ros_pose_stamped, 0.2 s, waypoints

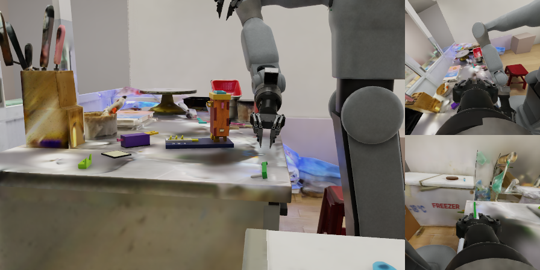R 258 176 49, 2 89 -46, 100 1 5, 20. L 382 48 372, 24 -81 -53, -96 -10 -28, 18. Camera 256 1110 236, 17 -97 -18, -99 -17 0
right_pose: {position: {x: 0.2583, y: 0.1761, z: 0.0489}, orientation: {x: -0.593, y: -0.616, z: -0.381, w: 0.351}}
right_gripper: {position: 0.0198}
left_pose: {position: {x: 0.3817, y: 0.0483, z: 0.3722}, orientation: {x: 0.603, y: -0.634, z: 0.430, w: 0.222}}
left_gripper: {position: 0.0176}

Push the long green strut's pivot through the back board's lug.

right_pose: {position: {x: 0.2605, y: 0.1904, z: 0.0430}, orientation: {x: -0.602, y: -0.611, z: -0.361, w: 0.366}}
right_gripper: {position: 0.0210}
left_pose: {position: {x: 0.3844, y: 0.0533, z: 0.3774}, orientation: {x: 0.577, y: -0.653, z: 0.442, w: 0.214}}
left_gripper: {position: 0.0183}
